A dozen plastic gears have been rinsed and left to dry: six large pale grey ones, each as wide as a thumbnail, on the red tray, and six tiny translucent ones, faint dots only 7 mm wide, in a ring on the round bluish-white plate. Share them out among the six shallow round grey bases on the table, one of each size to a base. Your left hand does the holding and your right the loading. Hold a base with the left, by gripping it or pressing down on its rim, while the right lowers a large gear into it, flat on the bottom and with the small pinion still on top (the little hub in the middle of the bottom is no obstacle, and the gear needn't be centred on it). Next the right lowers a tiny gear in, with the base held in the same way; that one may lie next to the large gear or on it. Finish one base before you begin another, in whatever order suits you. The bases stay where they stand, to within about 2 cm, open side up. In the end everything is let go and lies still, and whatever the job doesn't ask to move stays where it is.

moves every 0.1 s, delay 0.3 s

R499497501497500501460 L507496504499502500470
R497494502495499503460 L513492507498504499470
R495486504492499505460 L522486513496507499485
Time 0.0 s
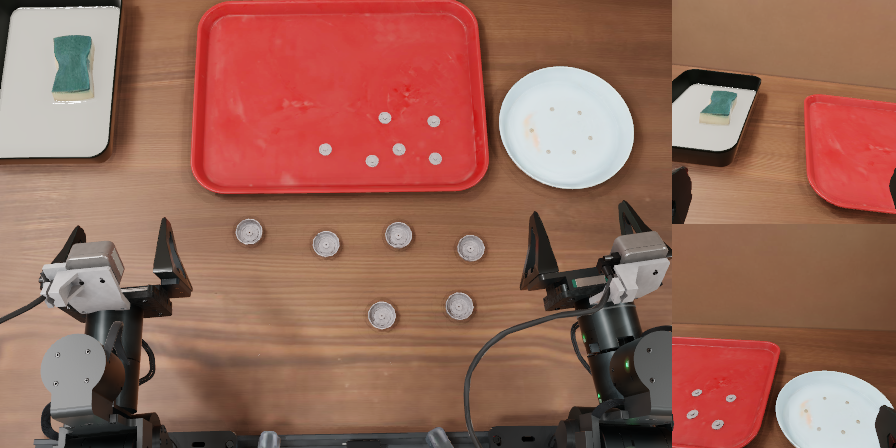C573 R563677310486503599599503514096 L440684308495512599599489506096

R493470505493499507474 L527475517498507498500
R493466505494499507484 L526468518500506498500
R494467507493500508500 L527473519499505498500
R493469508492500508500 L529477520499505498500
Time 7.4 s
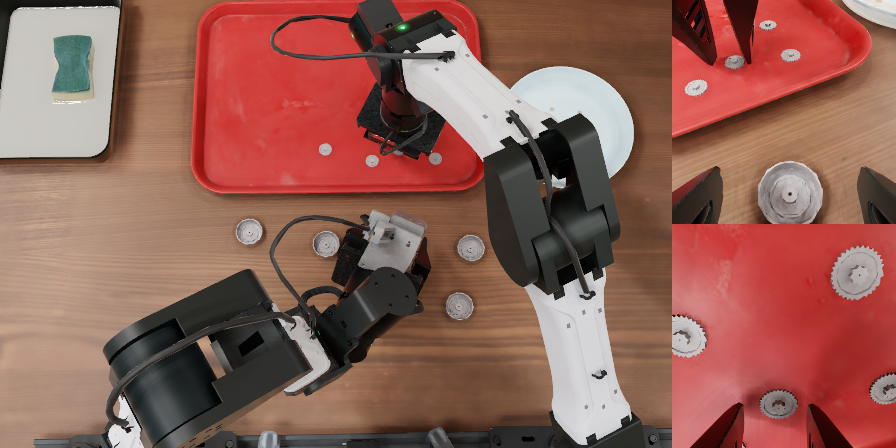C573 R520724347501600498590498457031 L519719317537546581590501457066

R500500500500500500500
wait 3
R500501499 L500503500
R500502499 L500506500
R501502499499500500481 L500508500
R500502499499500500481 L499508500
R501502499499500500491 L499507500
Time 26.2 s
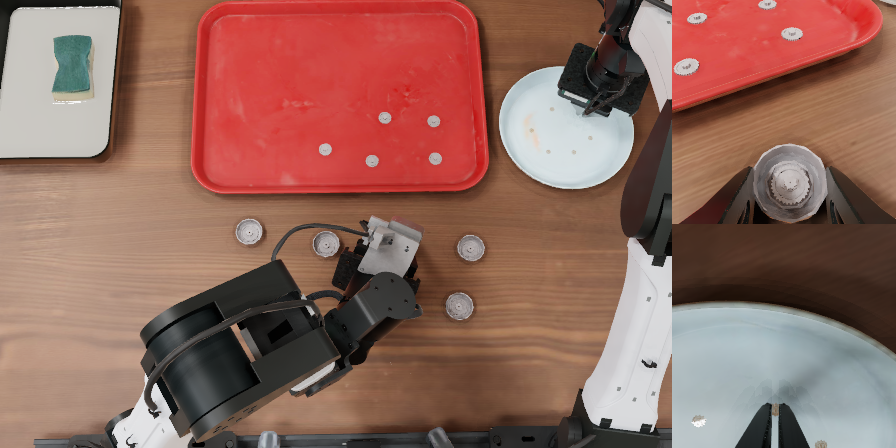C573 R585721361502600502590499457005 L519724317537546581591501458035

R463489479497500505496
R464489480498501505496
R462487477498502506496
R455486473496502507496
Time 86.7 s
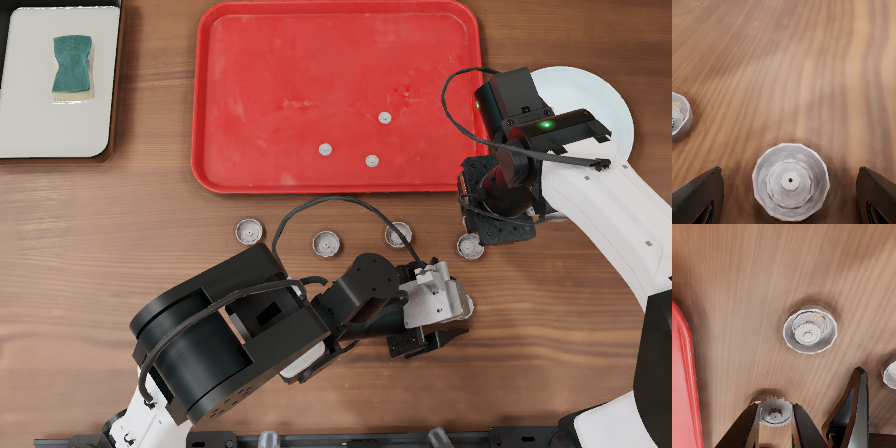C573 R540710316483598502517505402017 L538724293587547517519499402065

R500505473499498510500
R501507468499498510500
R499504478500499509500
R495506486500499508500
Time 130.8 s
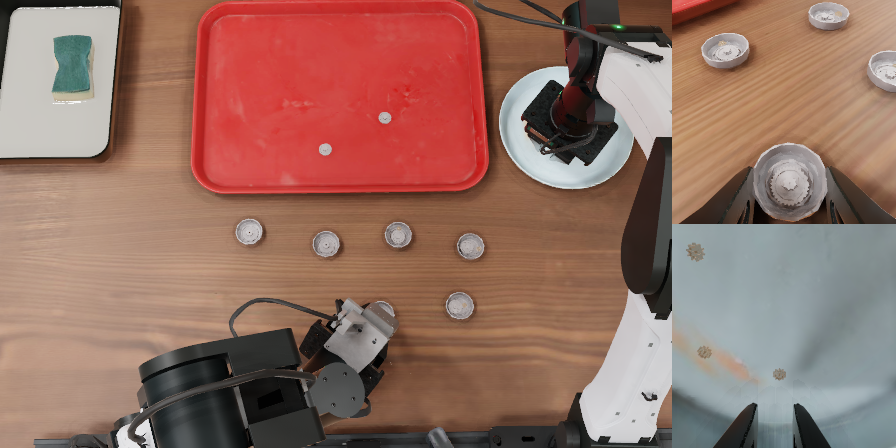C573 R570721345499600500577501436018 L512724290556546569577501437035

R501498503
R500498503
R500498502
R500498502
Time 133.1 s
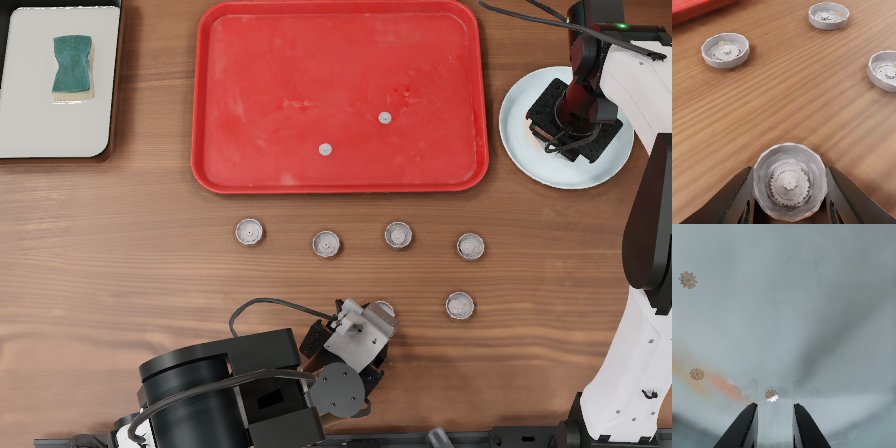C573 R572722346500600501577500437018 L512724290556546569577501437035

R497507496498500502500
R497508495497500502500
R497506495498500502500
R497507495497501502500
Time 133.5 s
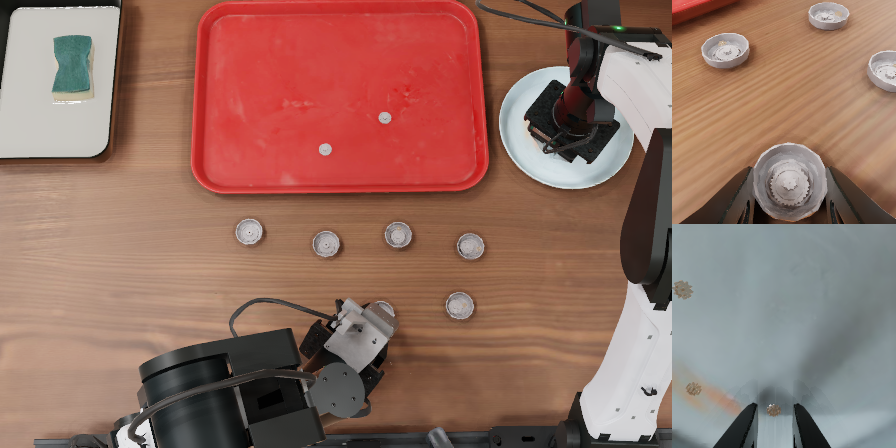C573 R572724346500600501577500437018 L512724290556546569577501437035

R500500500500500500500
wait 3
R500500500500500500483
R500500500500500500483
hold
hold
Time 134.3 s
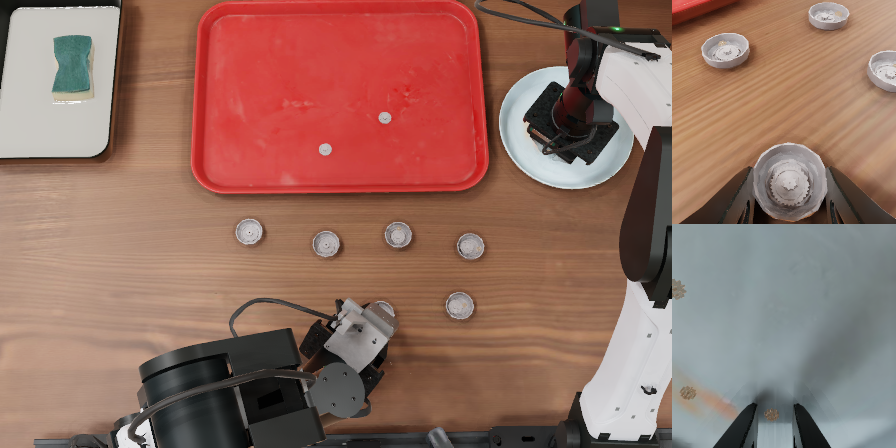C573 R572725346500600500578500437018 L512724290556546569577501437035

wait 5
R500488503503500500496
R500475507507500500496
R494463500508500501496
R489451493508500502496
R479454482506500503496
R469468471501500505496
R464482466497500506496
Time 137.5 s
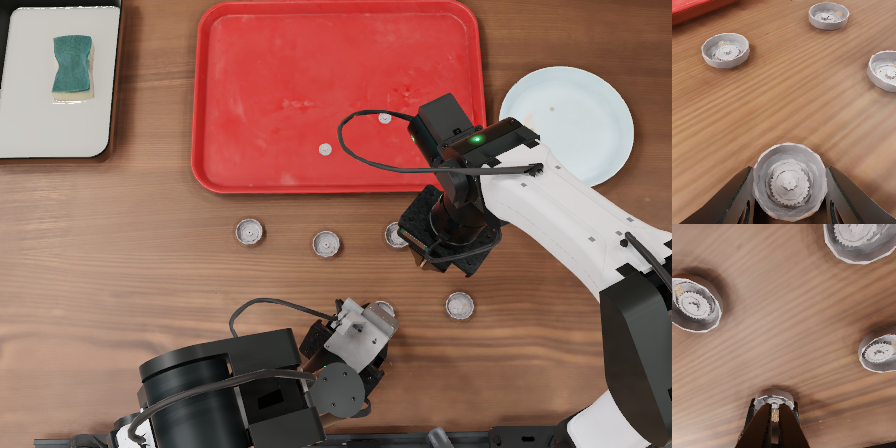C573 R524713302478596481578506438005 L512724290556546569577501437035

R487505479495502503496
R488506479495502502496
R490505480495501501496
R492506482495501501496
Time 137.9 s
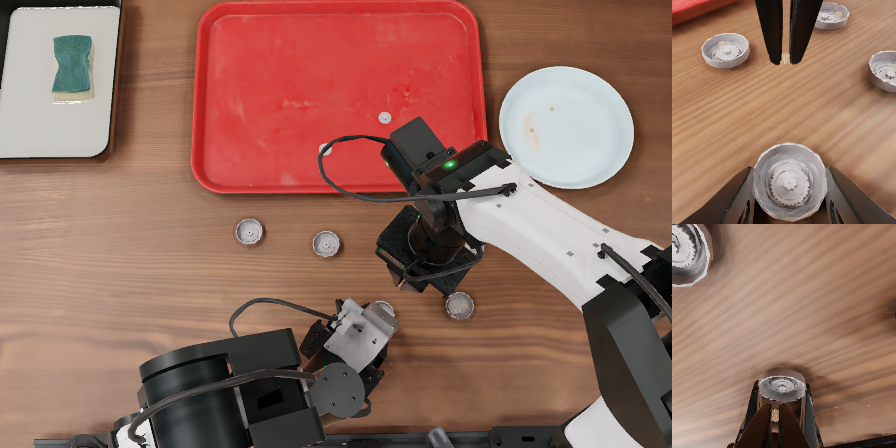C573 R518715297476595478578506437005 L512724290556546569577501437035

R494508483495501500496
R495510483495501500496
R496510482495501499496
R496510482495501499496
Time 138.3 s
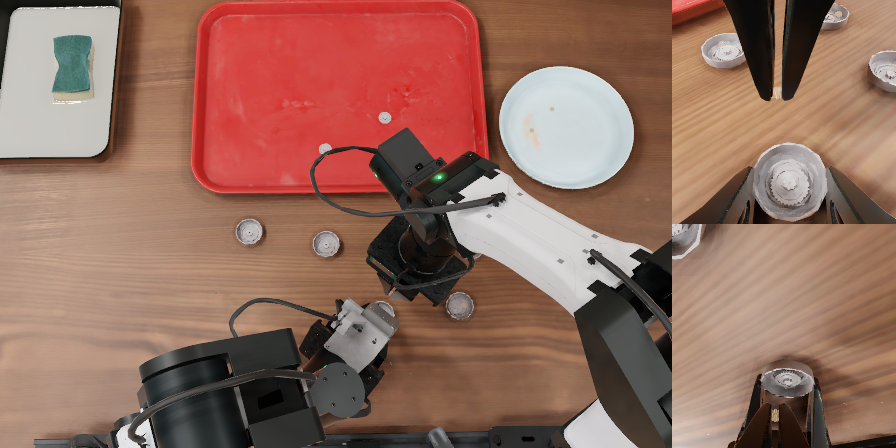C573 R516716295475594478577506437005 L512724290556546569577501437035

R497507484495500500496
R498505485495500500496
R499504486496500500496
R499503487496500500496
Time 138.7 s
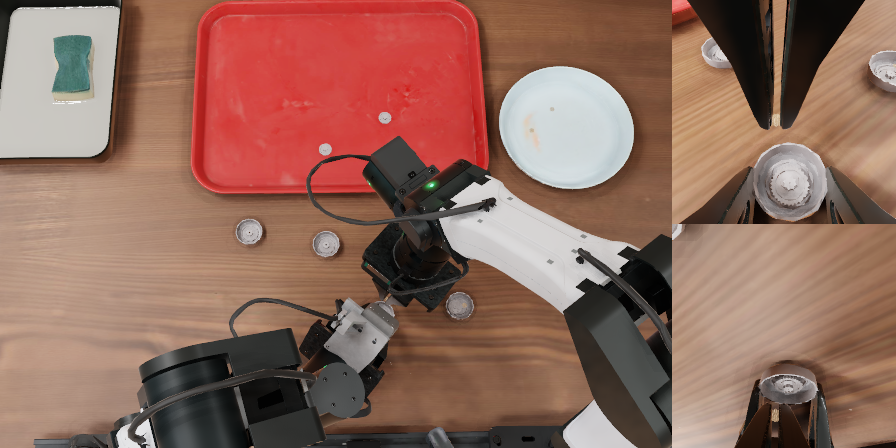C573 R514719294475594477577505436005 L512724290556546569577501437035

R499503487496500500496
R499503487496500500496
R499503487496500500496
R499503487496500500496
R499502490497500500496
R499501494
R499500497
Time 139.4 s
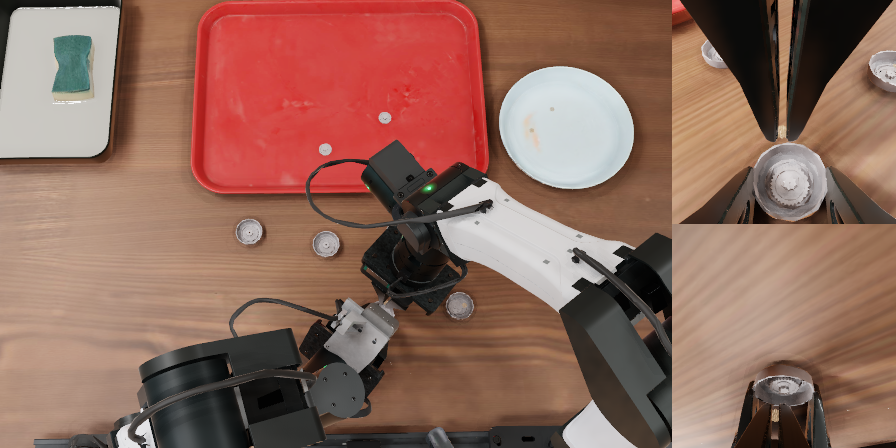C573 R514719292475594476577504436005 L512724290556546569577501437035

R499500498
R500500498
hold
hold
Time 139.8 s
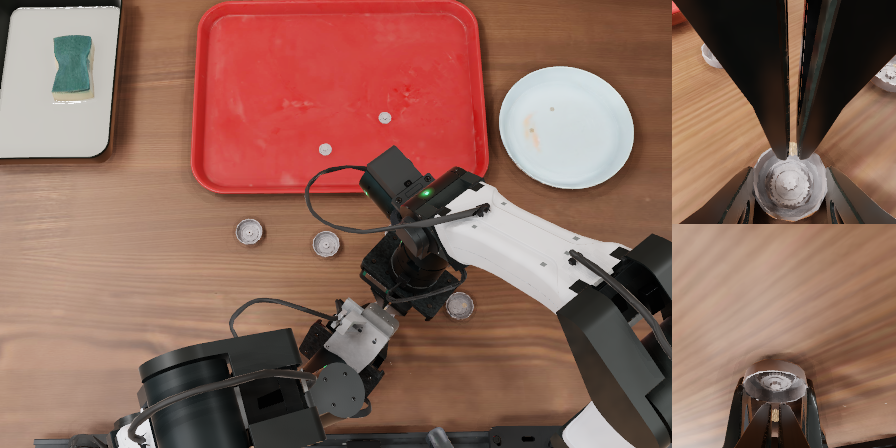C573 R514720291475593474577503436005 L512724290556546569577501437035

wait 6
R497501501
R495502503500500501496
R496503503
R497505503
R497506503499501501496
R498507501498501500496
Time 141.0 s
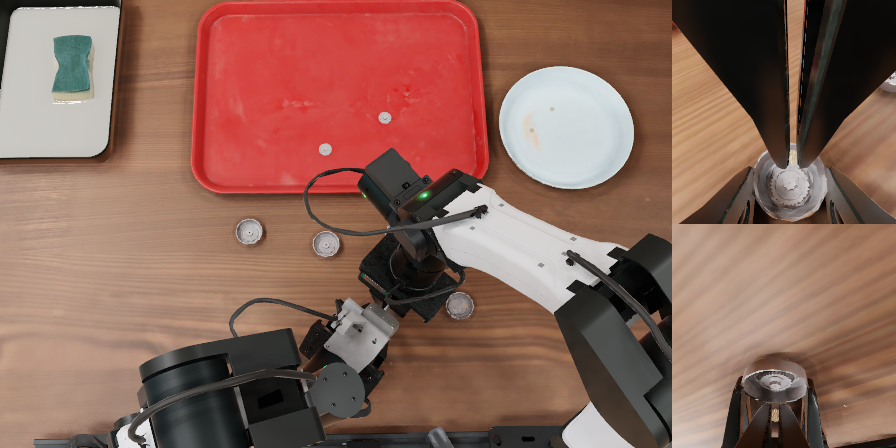C573 R514720290475593473577503436005 L512724290556546569577501437035

R499507500
R499506501498500500496
R499506501
R500506501498500499496
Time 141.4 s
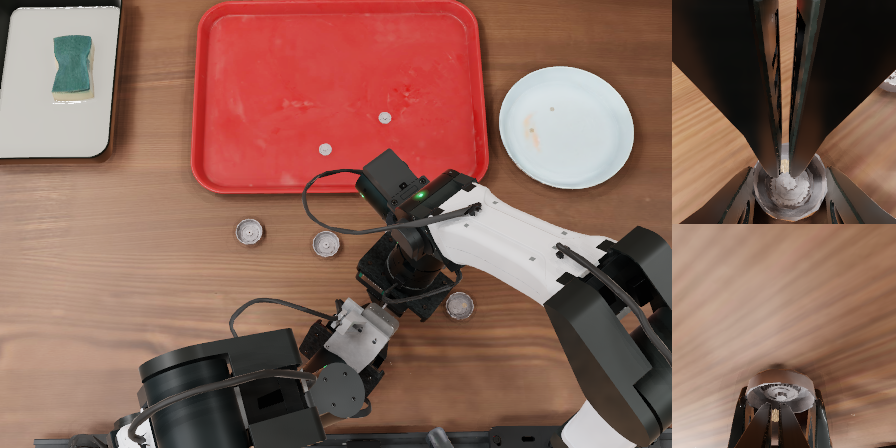C573 R513722290474593473577502436005 L512724290556546569577501437035

R500505501
R501505501498500499496
R501506501
R500500500500500500496
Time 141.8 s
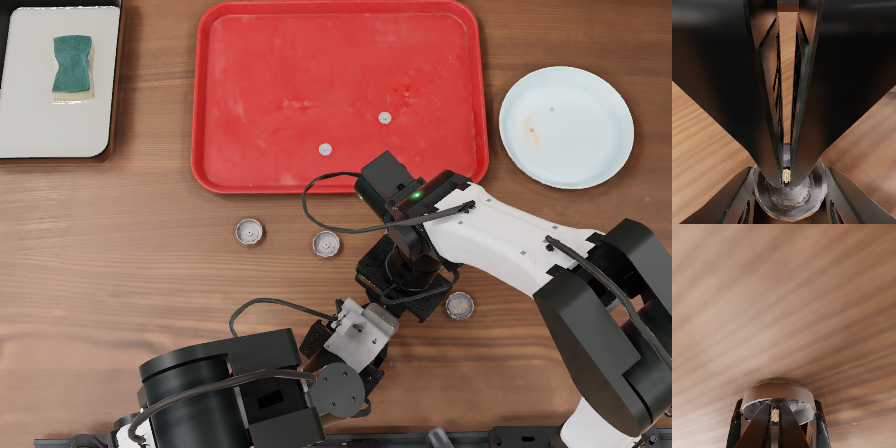C573 R513724290475592471577501436005 L512724290556546569577501437035

R500500500
hold
hold
R500500500500500500514
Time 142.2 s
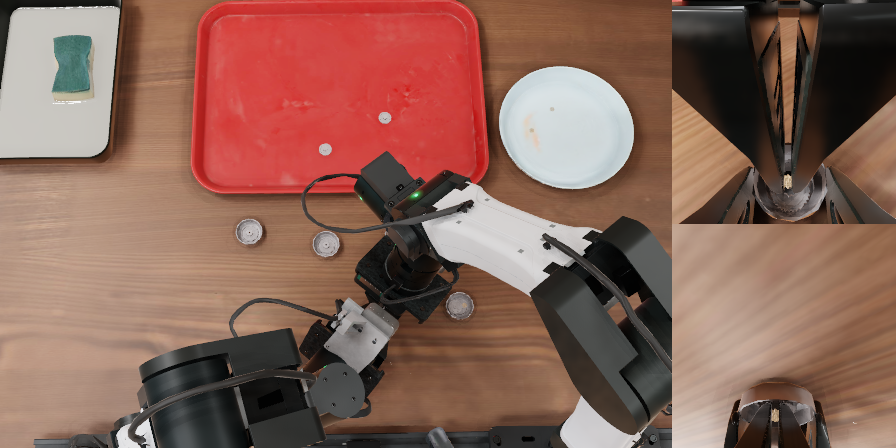C573 R512724289474592470577500436005 L512724290556546569577501437035

R500500501500500500505
hold
hold
hold
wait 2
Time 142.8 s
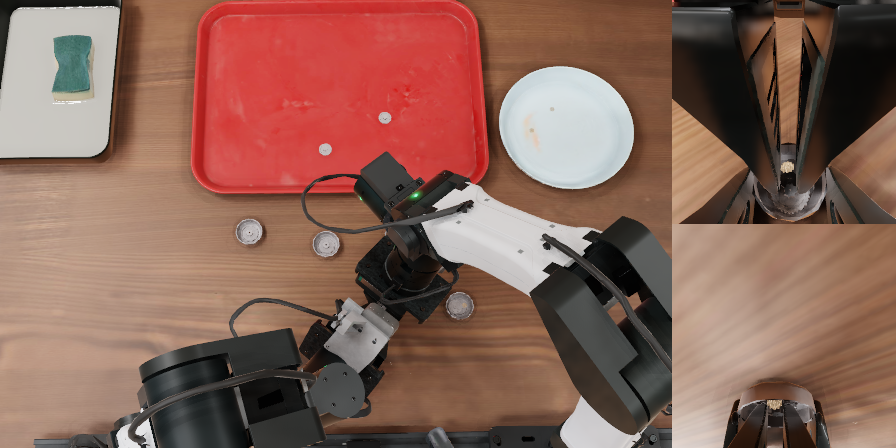C573 R512724289474592470577500436009 L512724290556546569577501437035

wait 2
R498493503503500502500
R496485506505500504500
R497479507505500504500
R499473508505500504500
R504468518507499504500
R507464530510498505500
R506468533511499505500
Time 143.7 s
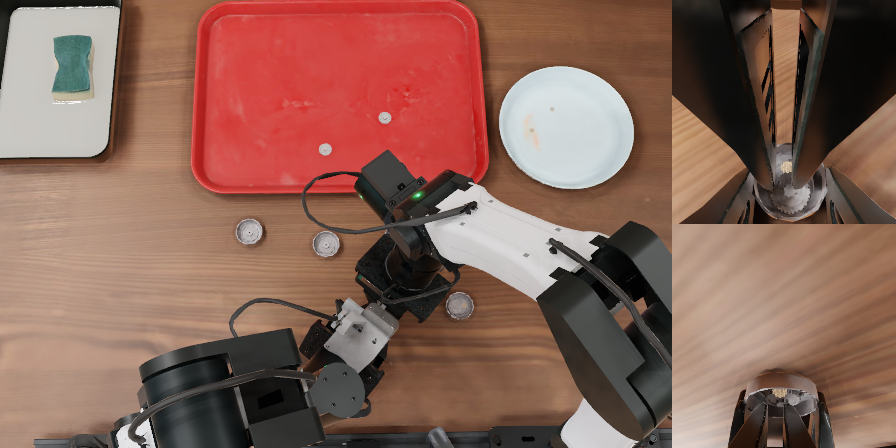C573 R512722289473592471577502436009 L512724290556546569577501437035

R505474539513497503521 L501500500500500500531
R504479544513495500521 L501500500500500500531
R505481552515495498511 L500500501500500500516
R506490540511496497500
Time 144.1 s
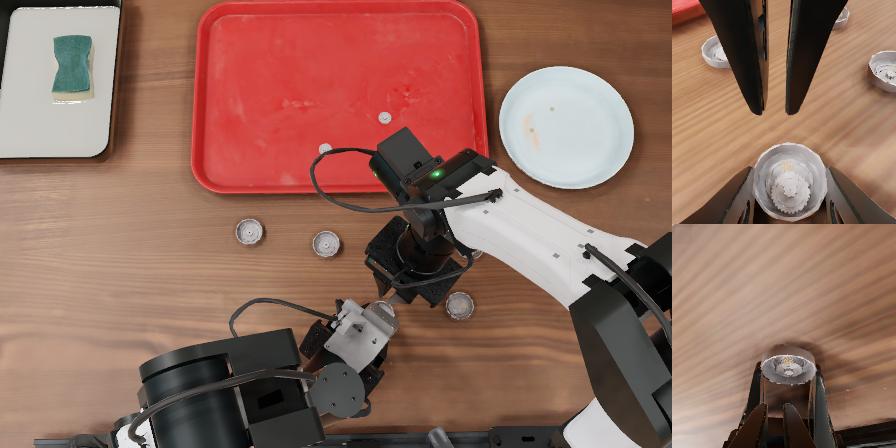C573 R514716294472592473576505435009 L512724290556546569577501437035

R507495539509496494500
R506496543509495493500
R504496553512495493500
R506496540510496494500
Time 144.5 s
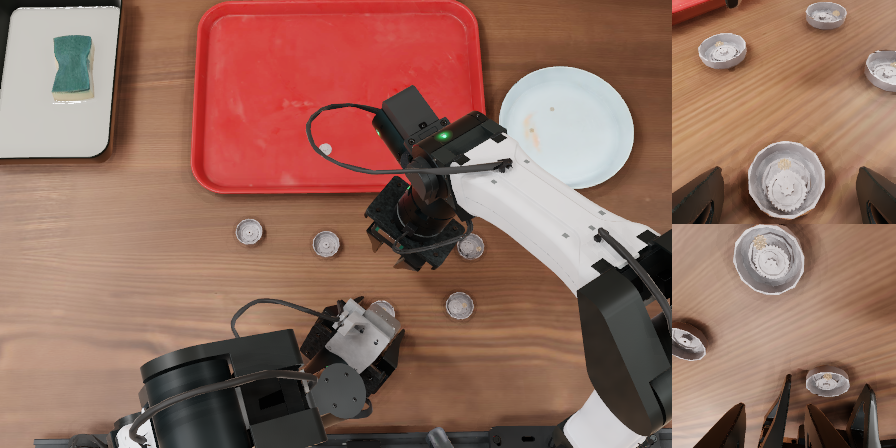C573 R514710306473595482579511439029 L513724290556546569577502436065

R507496540510496493500 L500493499
R506496544510496492500 L500486499
R505497553511496492500 L501478500
R507498540509497493500 L503479501501500497500
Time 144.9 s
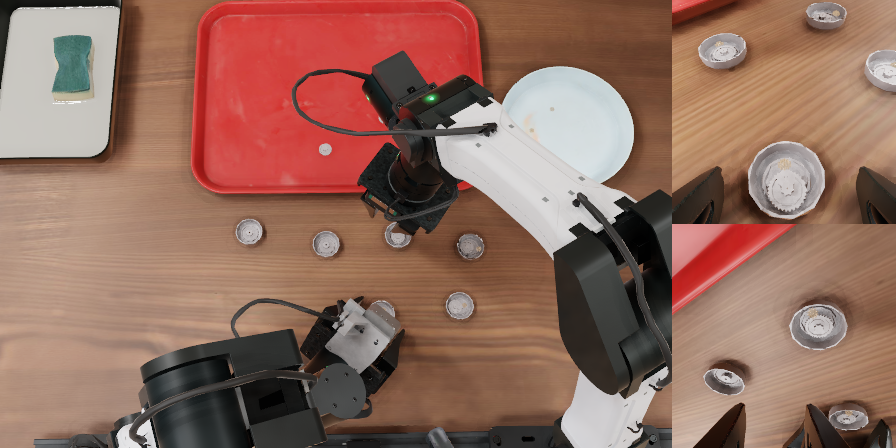C573 R514710317477597488581512443029 L513724290556546569577502436065

R508498540509496493500 L505474502502500494500
R508497544509496492500 L505471502502500494500
R507497553511496491500 L506466502502500494500
R509498540509497492500 L508470502502500493500
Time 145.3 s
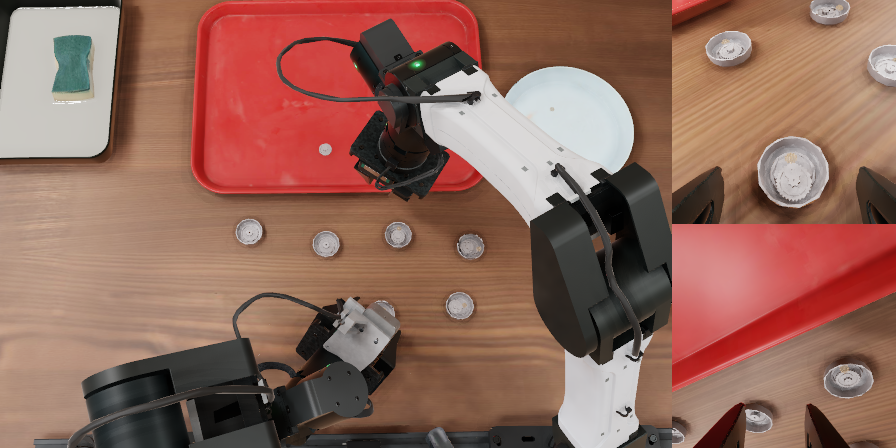C573 R513711329484599494584510447029 L511723289553550568577504436065

R509501539508496492500 L506469509502501492500
R508502543508496491500 L501470514502501493500
R507505551510496491500 L499466519503502493500
R510510543508497491500 L493471525503504493500
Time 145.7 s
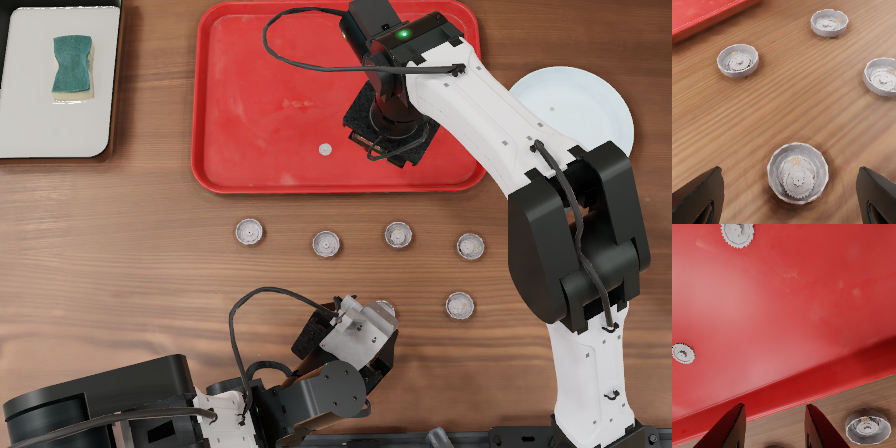C573 R513711341490600501587509451029 L510718289553551567577504436065

R511511534506497492500 L487479530503506495500
R511511527504498492500 L483485529503508496500
R510511521503498494500 L483491525503511497500
R510511515502499495500 L485494522503513497500
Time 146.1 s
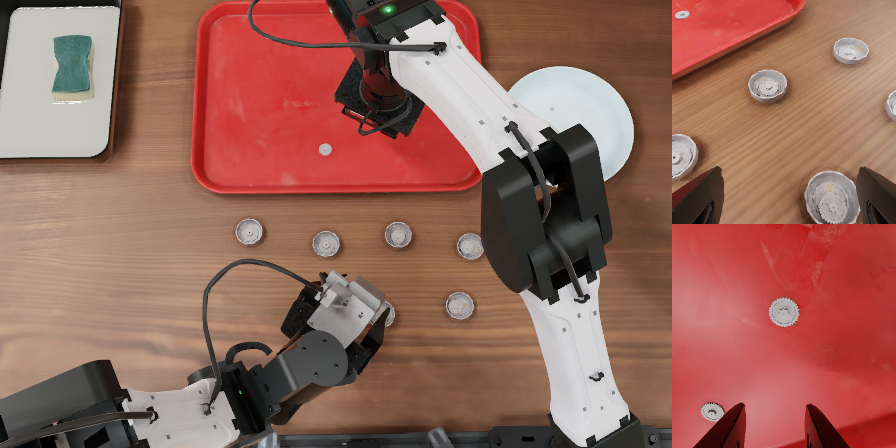C573 R512715353497600507589506455029 L506713296553550569578501438065

R510509512502500496500 L488496518503513498500
R509505511502500497500 L495498509502512499500
R509501511503500498500 L499498507503511498500
R508498512503500498500 L501497508504508498500
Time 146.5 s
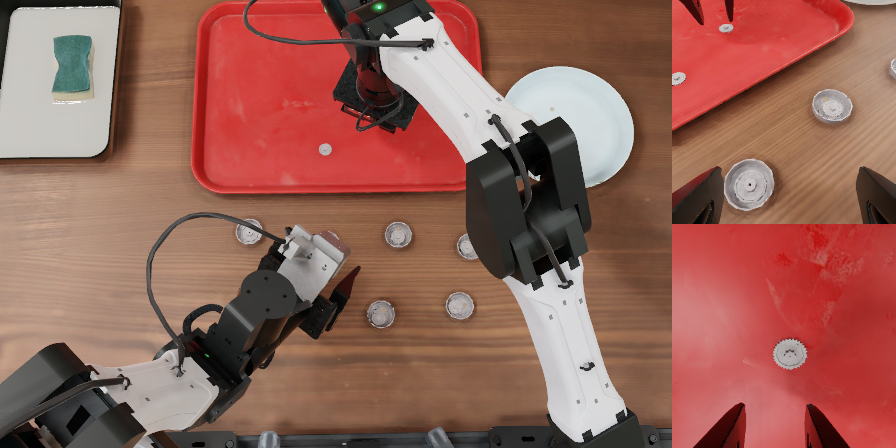C573 R512720356501600506590502457029 L497712308555549568578499437065

R508497511503500498500 L499498509504506498500
R508497511503501498500 L501495509505505498500
R508497510503501498500 L502495508505504497500
R509497510502501498500 L503495507505503497500
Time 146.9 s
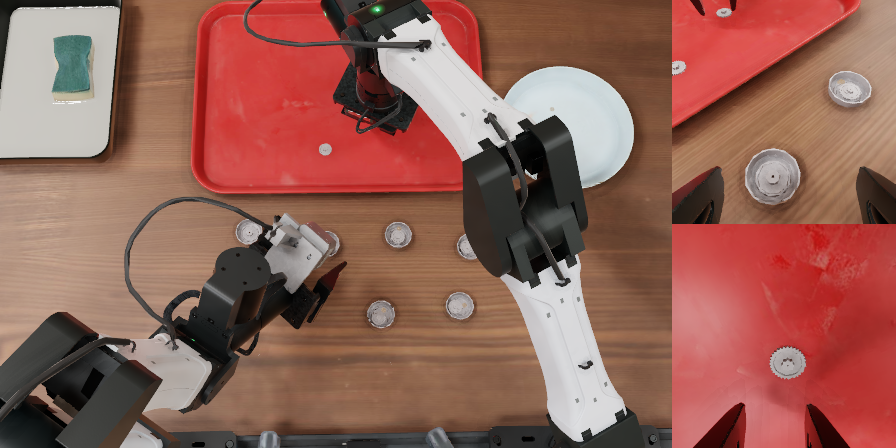C573 R513722356502600506590501457029 L494716310559551562573498432065

R508497509502501498500 L502497506504502498500
R508497510503501498500 L502498505504502498500
R509498509502501498500 L501497506504501498500
R509498508 L501496505504501498500
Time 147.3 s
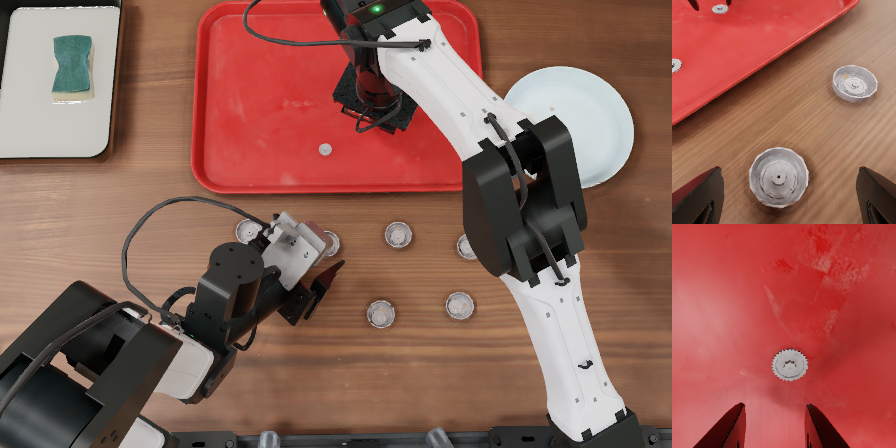C573 R512722357502600507590501457029 L494718311561550561571498430065

R509498508 L501493505504501498500
R508498509 L501491504504501499500
R508497509 L501490504504501499500
R508497509 L501489505504500498500
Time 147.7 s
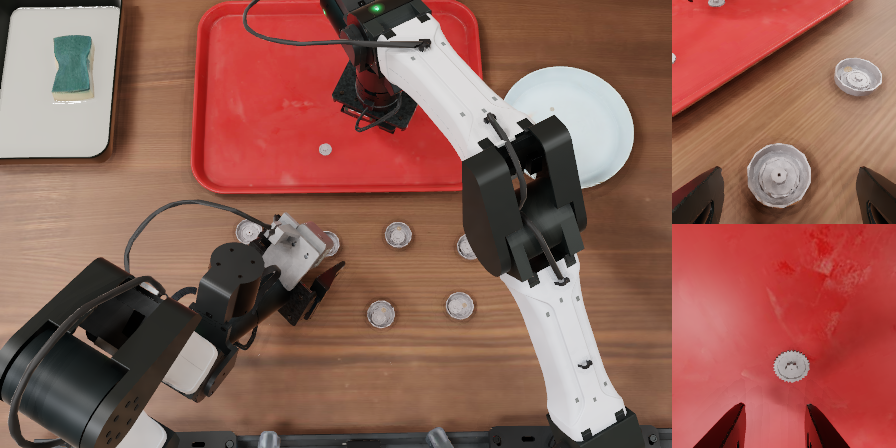C573 R512722357502600507590501457029 L494720311562550561571498429065

R509497509 L501488505504500498500
R509498509503501498500 L501488505504500498500
R509498508 L501488506505500498500
R509498507 L501486506505500497500
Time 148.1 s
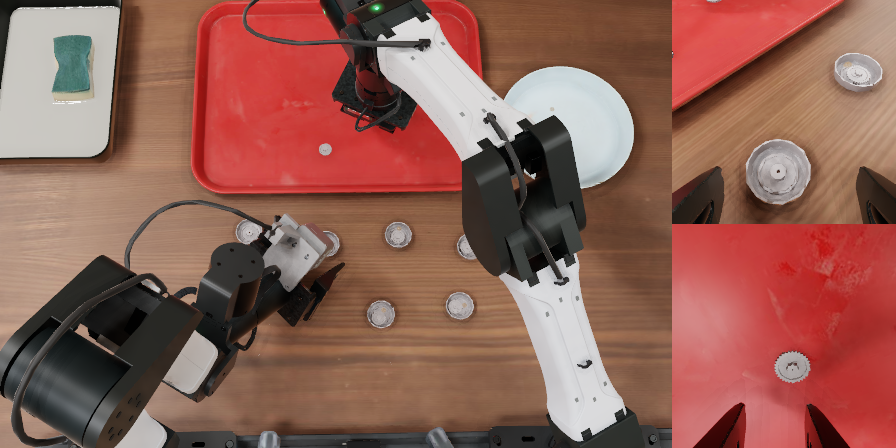C573 R512722357502600507590501457029 L494721311562550560570498429065

R509498507 L501487506505500497500
R509498507 L501487506505500497500
R509498507 L501487506505500498500
R509498507 L501489505504500498500
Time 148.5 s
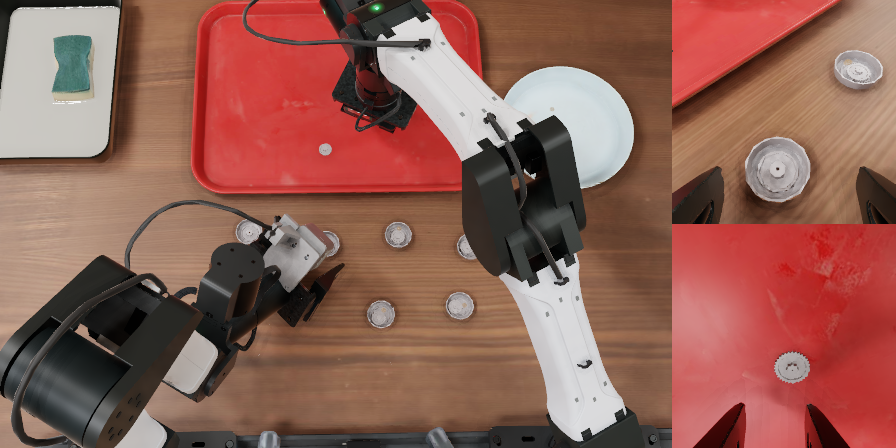C573 R512722357502600507590501457029 L494721311562551560570498429065

R509498507 L501488505504500498500
R508498506 L501488505504500498500
R505498505 L501488506505500498500
R503498504 L501487506505500497500
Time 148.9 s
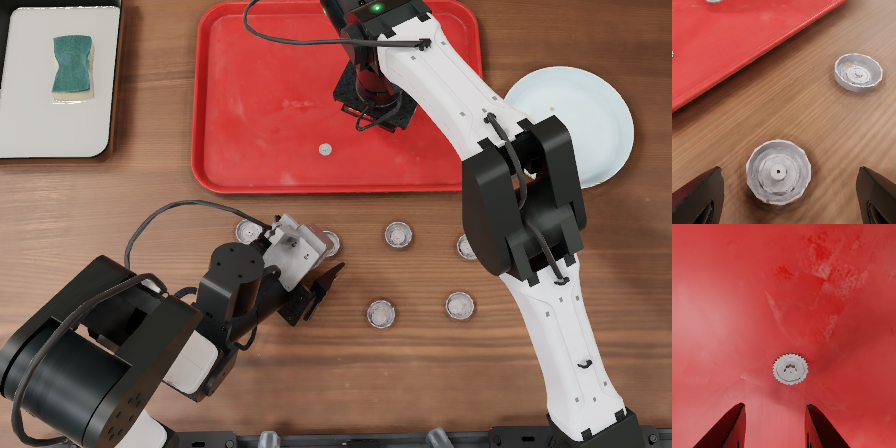C573 R513722357502600507590501457029 L494721311562550560570498429065

R502498503 L501487506505500497500
R502498503 L501488505505500498500
R502498503 L501488505504500498500
R502498503 L501489505504500498500
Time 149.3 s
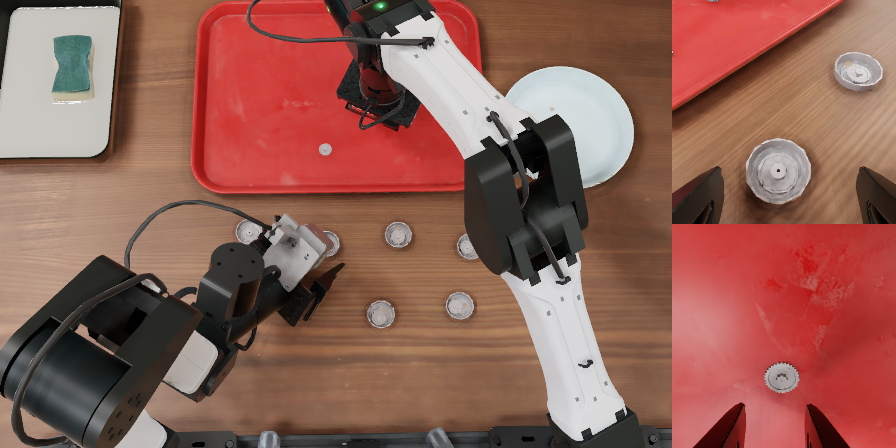C573 R514721358504600508590500456029 L494721311562550560570498429065

R502498503 L501488505504500498500
R502498503 L501487506505500498500
R502498503 L501487506505500498500
R501498503 L501487506505500497500
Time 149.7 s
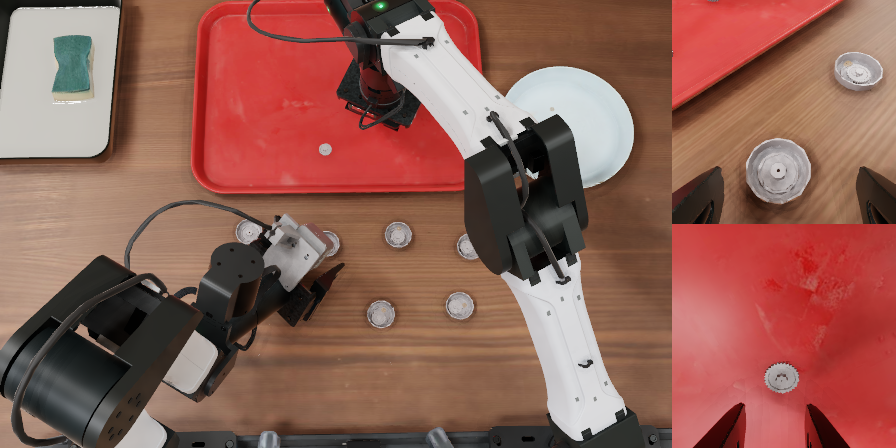C573 R514721358504600508590500456029 L494721311562551560570498429065

R500499502 L501487506505500497500
R500498502 L501487506505500498500
R499498501 L501489505504500498500
R499499501 L501488505504500498500
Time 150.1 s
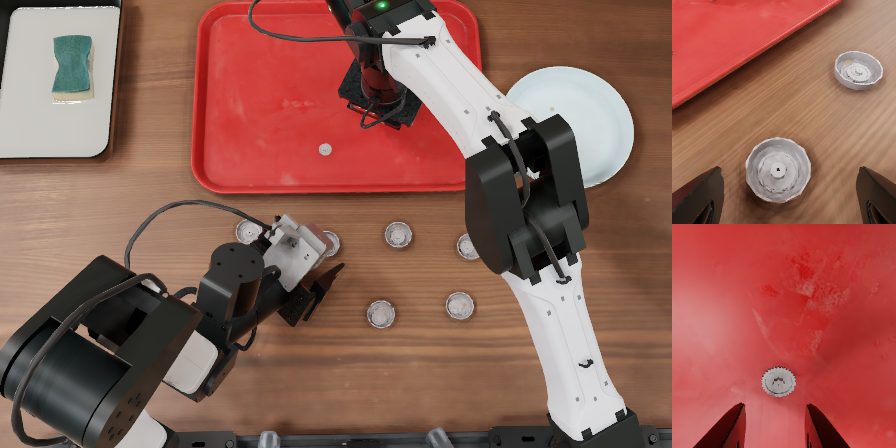C573 R515721359504600508590500456029 L494721311562550560570498429065

R500501502 L501489507504500498500
R500504502 L502490509505500498500
R501507502 L502490511505500497500
R503510500499500498500 L502491510505500498500
R504512499499500497500 L503491510505500498500
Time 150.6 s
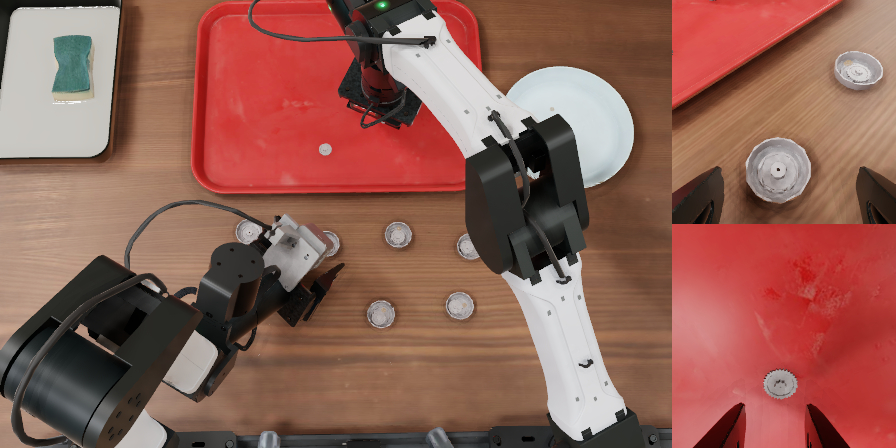C573 R515721359504600509590500456029 L494721311562551560570498429065

R503514498498500497500 L504488510505501497500
R503515497498500497500 L504488510505501497500
R502514496497500498500 L504486510506501497500
R502513496497500498500 L504487509506500498500
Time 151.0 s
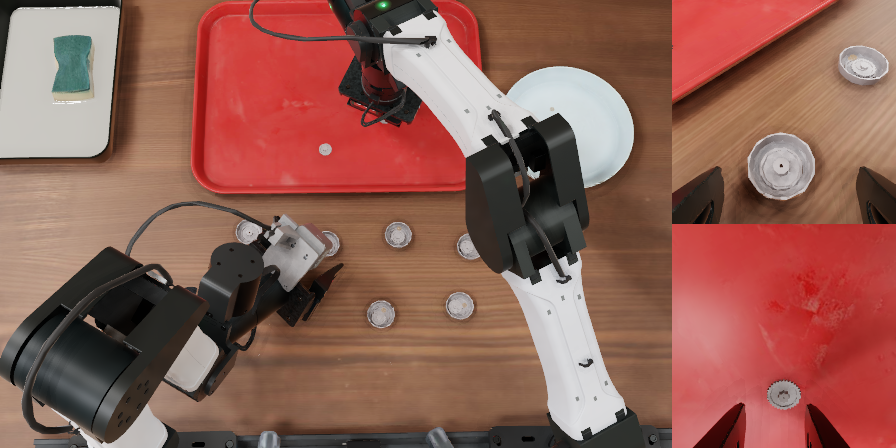C573 R515722360504599511590501456029 L494722311562551560571498429065

R502513495497500498500 L503486509506500498500
R502513495497500498500 L503487509505500498500
R502512495497500498500 L503487509505500498500
R502513495497500499500 L503486509506500498500
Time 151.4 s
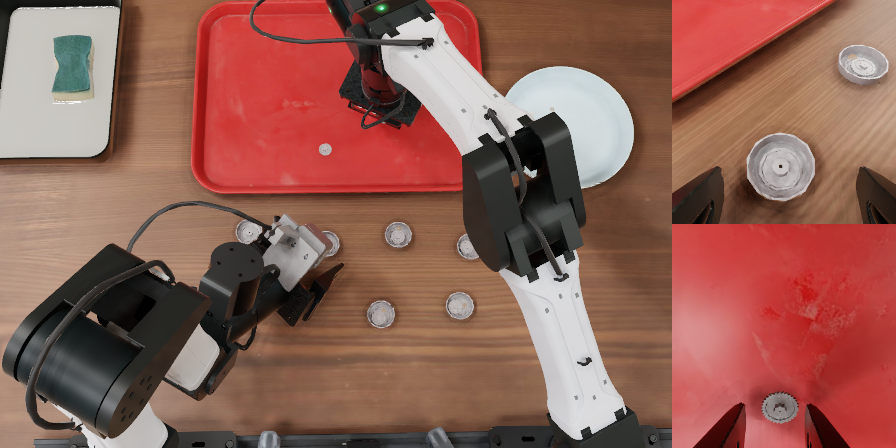C573 R516724360506599510590499456029 L494722311562551560570498429065

R502513495497500499500 L503486510506500497500
R500500500500500500500 L500500500500500500500
hold
R500499500 L500498501
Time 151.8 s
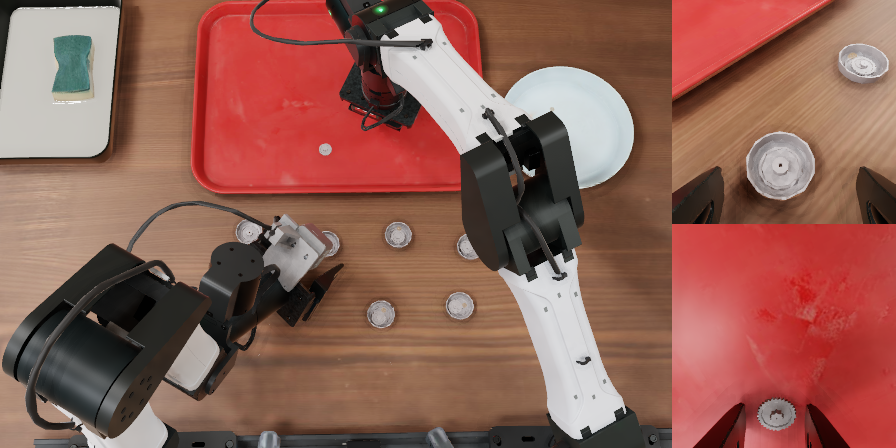C573 R516725360506599509590498456029 L494722311562551560570498429065

R500498500 L501493503503500499500
R500498499 L502493503503500499500
R500497500 L502493503503500498500
R500497500 L501486504503500498500
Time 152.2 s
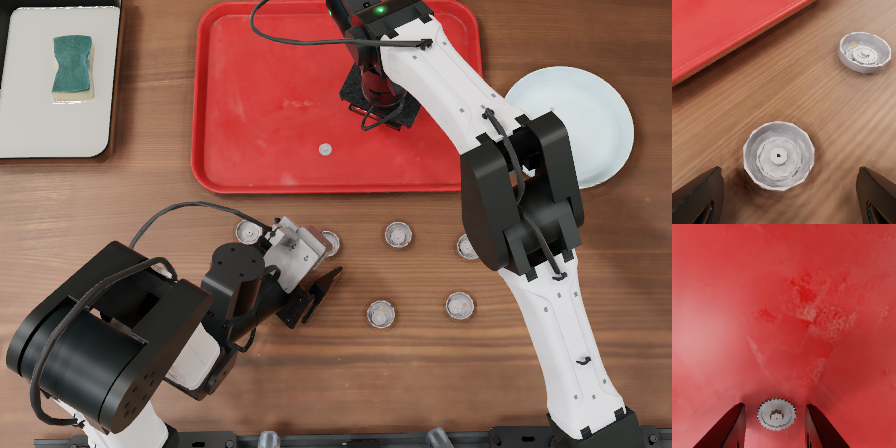C573 R516725360506599509590498456029 L493724311561553559570497429065

R500498500 L501479504
R500498500 L502463505504500498500
R500497500 L504449510508500496500
R500497500 L508452518514500493500
R500497500 L509466523516499492500
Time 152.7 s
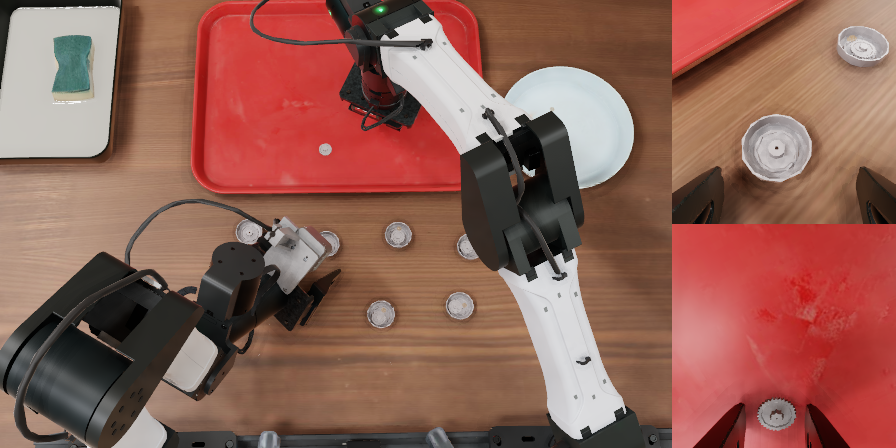C573 R516725360506599509590498456029 L493724309560557556570496429065

R500497500 L505485515510499495500
R500498500 L501496509505499498500
R500498500 L501496507505499498500
R500498500 L500498506505499498500
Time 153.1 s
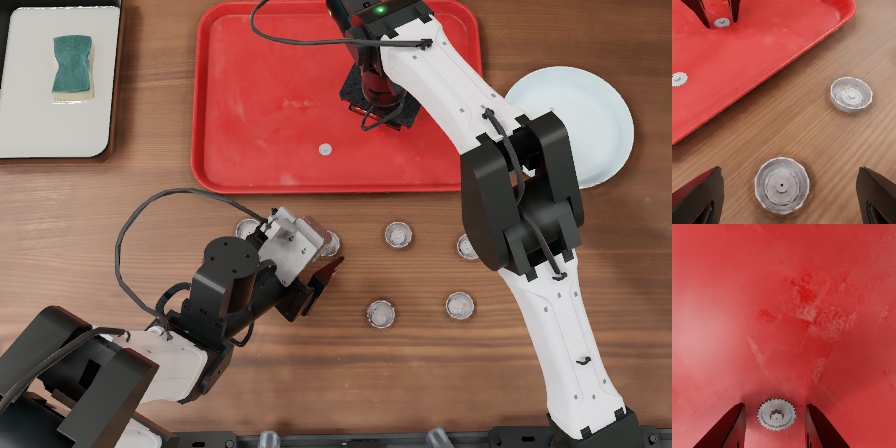C573 R516725360506599509590498456029 L494715312563549561570499429065

R500498500 L499500505504499498500
R500498500 L498501503
R500498500 L498499502
R500498500 L497496501
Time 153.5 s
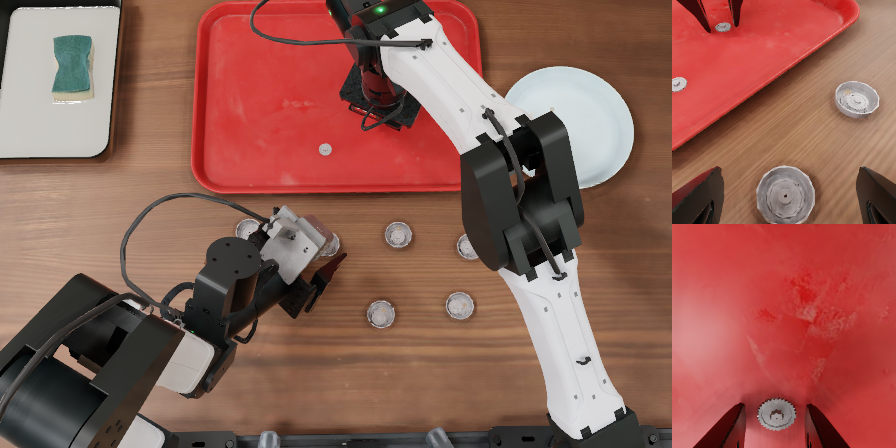C573 R516725360506599509590498456029 L495716313563546562570499429065

R500498500 L498494502
R500498500 L498493502
R500498500 L498493502
R500498500 L498493502
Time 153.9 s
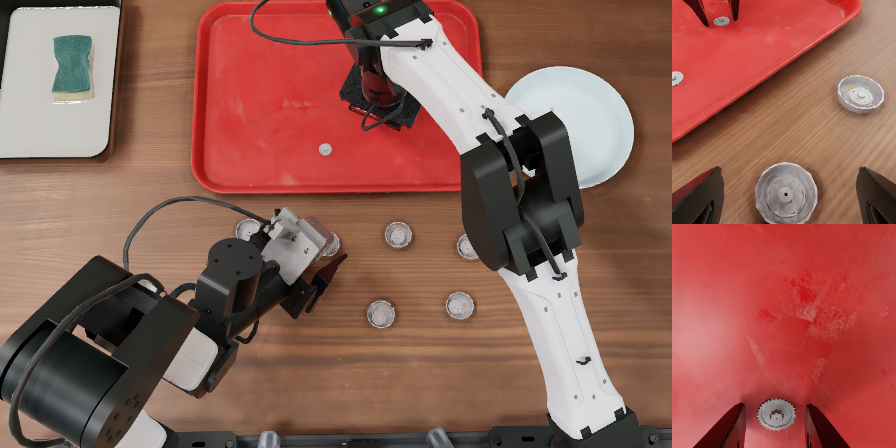C573 R516725360506599509590498456029 L495718313563546562570499429065

R500498500 L498493502
R500498500 L498493502
R500498500 L498493502
R500498500 L498493502
R500498500 L498494502
R500498500 L498494502
R500497500 L498495502
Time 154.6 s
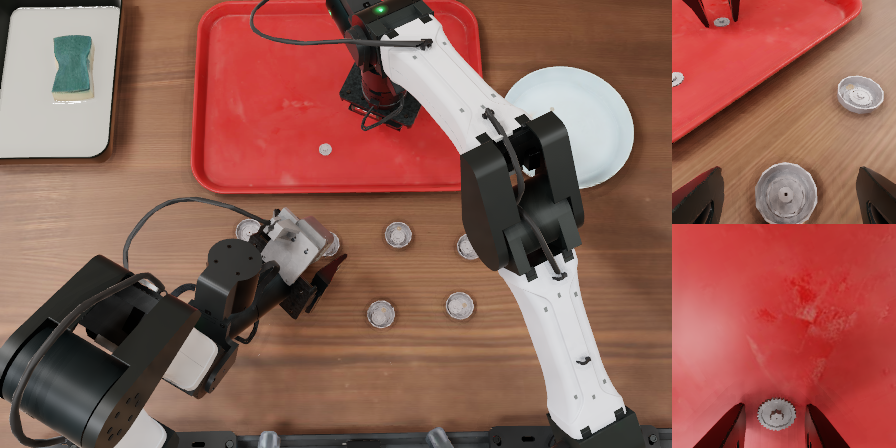C573 R516725360506599509590498456029 L495718313563546562570499429065

R500498500 L499494502
R500498501 L499494502
R500498500 L499494502
R500498500 L499494502
R500498500 L499494502
R500498500 L499494502
R500498500 L499494502
R500498500 L500494502
R500498500 L500495502
R500498500 L500496502
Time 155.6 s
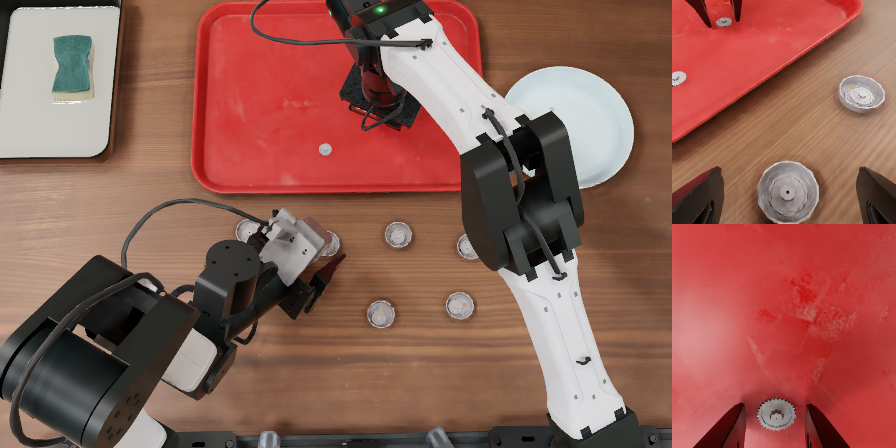C573 R516725360506599509590498456029 L495718313563546563571500429065

R500498500 L500496502
R500498500 L500496502
R500498500500500500483 L501498504
R500498500500500500483 L502500506
R500498501501500500490 L502504505
R500498501501500500495 L502508504
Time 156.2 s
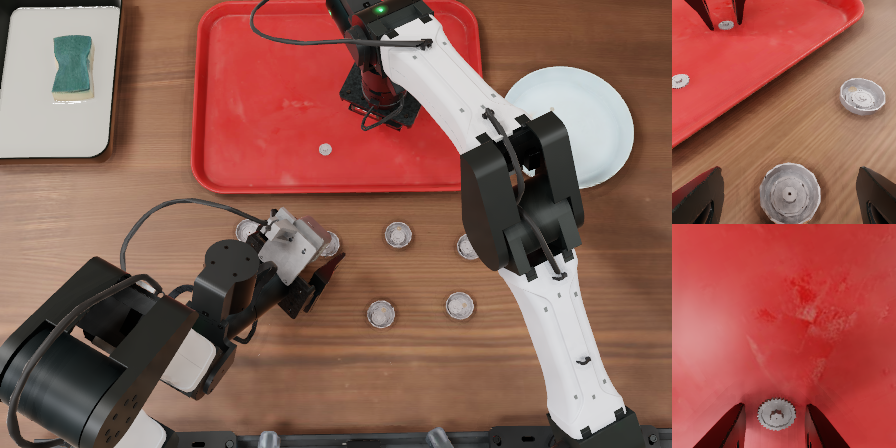C573 R516725360506599509590498456025 L494717314563545563571500429065

R500498500500500500495 L502507503
R500498500500500500495 L502507503
R498483503503500502506 L502507503
R496469507507500504500 L501508503
